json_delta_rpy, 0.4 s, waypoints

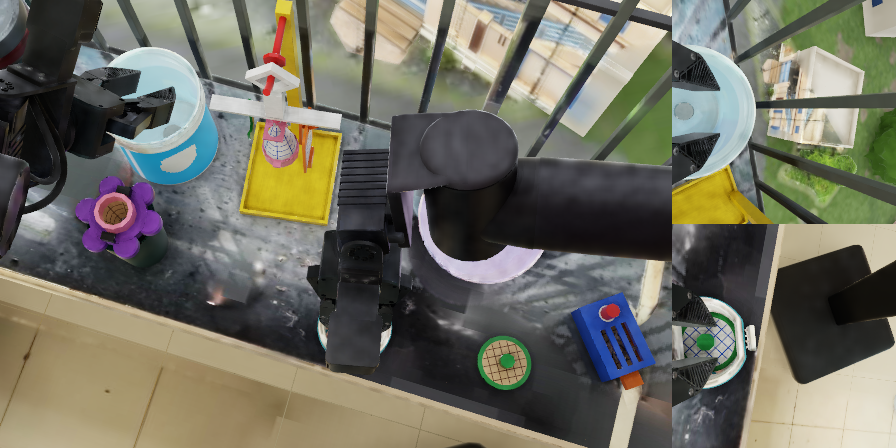R 306 -18 31, -24 7 -97, 32 95 -1, 28. L 592 155 136, 48 -41 -77, -65 -76 0, 39. Camera 174 34 891, 28 -6 -96, -21 -98 0

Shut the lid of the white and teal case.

{"right": {"position": {"x": -0.7, "y": -6.6, "z": 42.9}, "rotation": {"roll": 0.0, "pitch": -1.2, "yaw": 0.6}, "grip": 0.28}, "left": {"position": {"x": 0.0, "y": 0.6, "z": 43.5}, "rotation": {"roll": 0.0, "pitch": -0.1, "yaw": 0.0}}}
